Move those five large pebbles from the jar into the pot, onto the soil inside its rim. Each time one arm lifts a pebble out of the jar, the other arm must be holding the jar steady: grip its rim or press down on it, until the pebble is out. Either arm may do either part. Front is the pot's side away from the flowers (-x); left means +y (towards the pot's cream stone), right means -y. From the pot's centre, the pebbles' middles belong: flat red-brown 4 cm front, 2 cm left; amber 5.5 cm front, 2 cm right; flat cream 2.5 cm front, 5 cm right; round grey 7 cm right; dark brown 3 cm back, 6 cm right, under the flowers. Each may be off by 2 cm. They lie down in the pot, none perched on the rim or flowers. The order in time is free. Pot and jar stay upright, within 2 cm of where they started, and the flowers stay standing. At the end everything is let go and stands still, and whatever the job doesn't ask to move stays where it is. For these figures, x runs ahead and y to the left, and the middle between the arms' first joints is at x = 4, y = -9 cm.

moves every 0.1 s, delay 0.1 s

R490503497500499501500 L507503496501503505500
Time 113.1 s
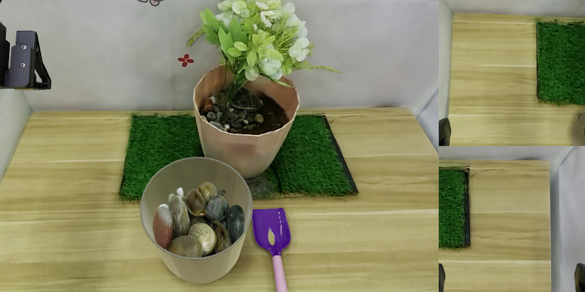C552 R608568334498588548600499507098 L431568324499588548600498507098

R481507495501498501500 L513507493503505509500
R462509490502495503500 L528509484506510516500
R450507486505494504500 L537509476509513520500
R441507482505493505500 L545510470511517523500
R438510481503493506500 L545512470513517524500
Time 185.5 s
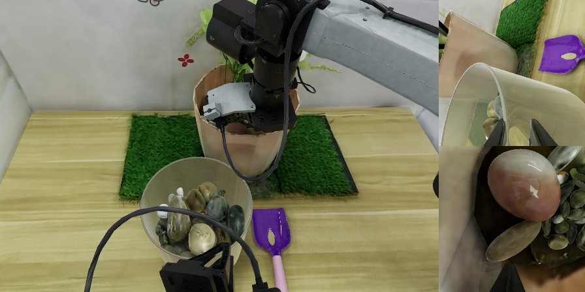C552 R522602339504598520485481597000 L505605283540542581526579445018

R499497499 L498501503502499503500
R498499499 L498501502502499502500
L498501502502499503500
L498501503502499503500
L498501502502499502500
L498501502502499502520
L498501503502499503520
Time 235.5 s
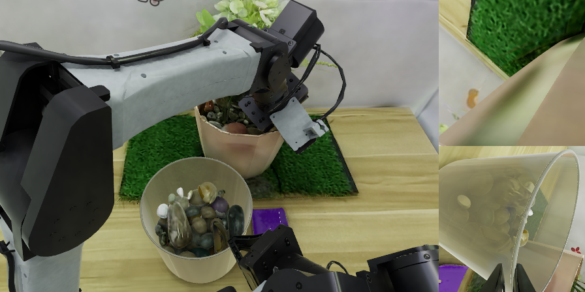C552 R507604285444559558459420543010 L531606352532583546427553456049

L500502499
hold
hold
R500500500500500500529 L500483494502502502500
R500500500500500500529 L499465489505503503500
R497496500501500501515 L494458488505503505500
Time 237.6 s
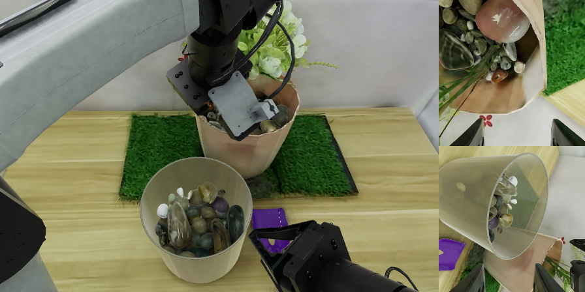C552 R514587279446561558456421543038 L491584342495590542428526436049

R499491501 L471492519497496498500
R499491501 L477501514497496499500
R499491501 L486497508
R499491501 L491491504
R499492501 L494489502
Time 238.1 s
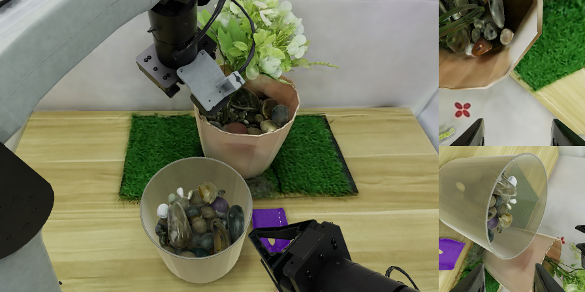C552 R514587279445561557457421543038 L484586347496593536432524430049

R500495501 L494489502503500501500
R500497501 L494489502503500502500
R501498501 L493488502503500502500
R501498501 L494489502503500501500
R501498501 L495491503503500501500
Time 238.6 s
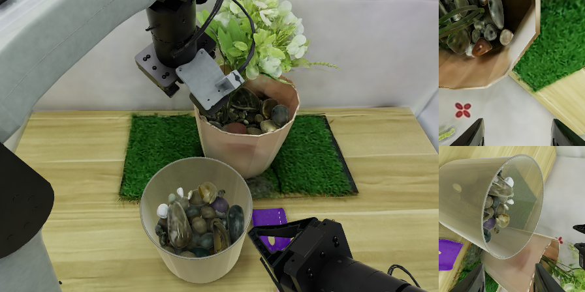C552 R513585279445561557457420543038 L484586347497593536432524431049

R500498501 L496494501
L498494501
L498496500
L498497500
L498498499
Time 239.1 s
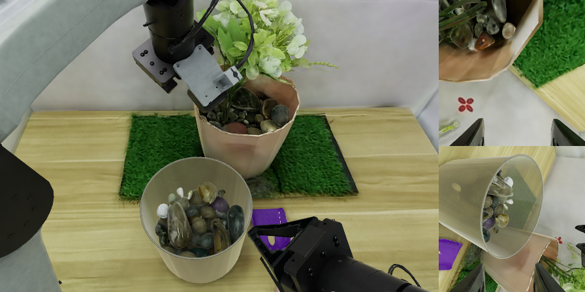C552 R513585279445560558457420543038 L483584348496593538432525431049

L499498499
L499498499
hold
L500498499
L500498499
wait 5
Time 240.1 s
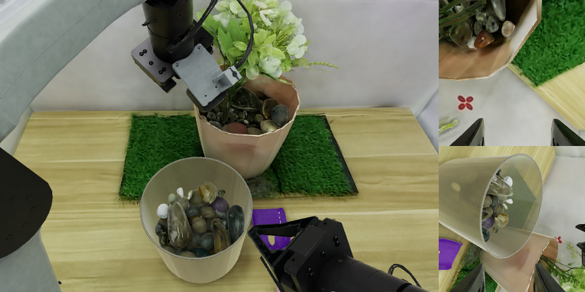C552 R513585279445560558457420542038 L483584348496592538432525431049

hold
hold
hold
hold
hold
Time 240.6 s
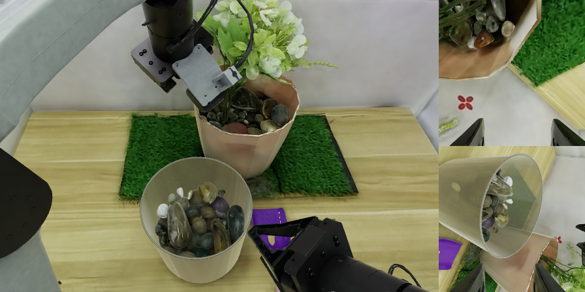C552 R513585279445560558457420542038 L483584348496592538432525431049

hold
hold
hold
hold
hold
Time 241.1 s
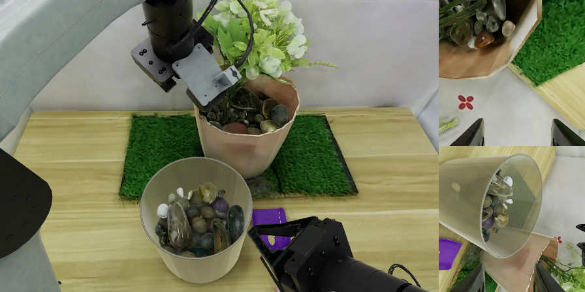C552 R513585279445560558457420542038 L483584348496592538432525431049

done
